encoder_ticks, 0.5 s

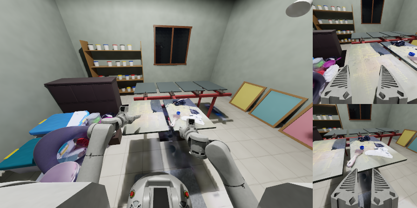R joints -86 -11 -12 -141 41 -60 -53, 382 -195 73, 81 -14 -57, -17 -99 0, 54. L joints 73 6 -4 -129 -2 64 -9, 498 236 113, 88 -10 -47, -11 -99 0, 119. Base. Camera -119 26 590, 86 0 -50, 0 -100 0
1069,1923,1911,445,2512,1369,1443,54,2883,2119,2005,581,2020,2772,1941,119,0,0,2048

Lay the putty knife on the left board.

1069,1923,1912,445,2512,1369,1443,54,2883,2119,2005,581,2020,2772,1941,119,19,15,2039
